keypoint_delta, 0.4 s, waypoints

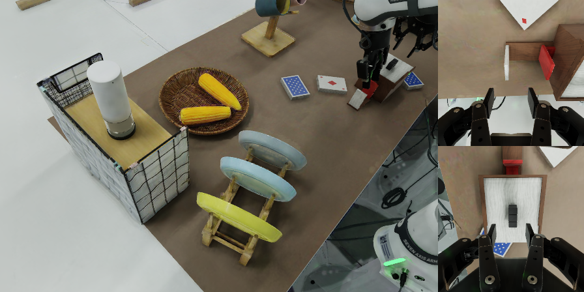R 634 577 805, 0 100 0, -67 0 74, 46. L 513 617 693, 27 91 -30, 74 0 67, 52. Camera 732, 6 82 57, 100 -7 0

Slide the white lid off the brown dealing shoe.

R494550498497500503503500497 L492555498500500499500500499
